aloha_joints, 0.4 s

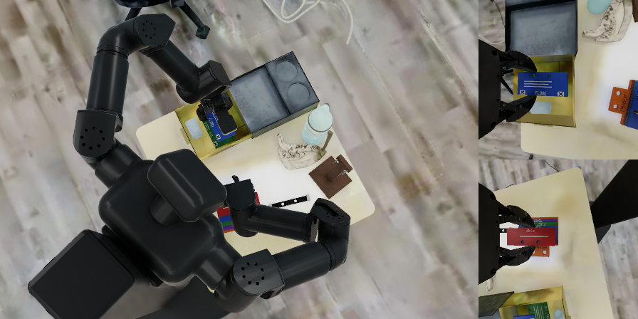R joints -66 -24 128 -126 22 58 54, 176 -45 78, 0 0 -100, 53 85 -1, 50. L joints -91 39 -138 -107 27 38 -26, 347 221 78, 0 0 -100, -94 34 0, 64. Camera 9 -213 1981, 14 14 -98, 69 -72 0
[-1.580, 0.683, -2.407, -1.875, 0.466, 0.657, -0.455, 0.61, -1.146, -0.414, 2.229, -2.192, 0.382, 1.008, 0.948, 0.47]

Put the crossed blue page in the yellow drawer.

[-1.580, 0.683, -2.407, -1.875, 0.466, 0.657, -0.455, 0.49, -1.123, -0.407, 2.232, -2.146, 0.381, 0.986, 0.925, 0.35]
